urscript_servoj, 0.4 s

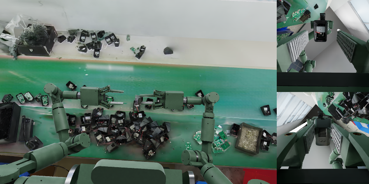R joints 139 -109 107 61 63 -96 -120, 477 -27 218, -1 100 -4, -70 -4 -71, 33. L joints -123 -114 61 -80 -59 112 -55, 474 85 229, 0 -100 0, 70 0 71, 57. Camera 2 -18 1183, 47 1 -88, 6 -100 1
servoj([2.4221, -1.9108, 1.8687, 1.0621, 1.0923, -1.6725, -2.0895]) # right
rq_move(157) # right
servoj([-2.1430, -1.9869, 1.0580, -1.4007, -1.0380, 1.9475, -0.9684]) # left
rq_move(85) # left

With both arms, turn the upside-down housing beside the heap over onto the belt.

servoj([2.4183, -1.9336, 1.9016, 1.0123, 1.1184, -1.6375, -2.1363]) # right
rq_move(255) # right
rq_move(83) # left
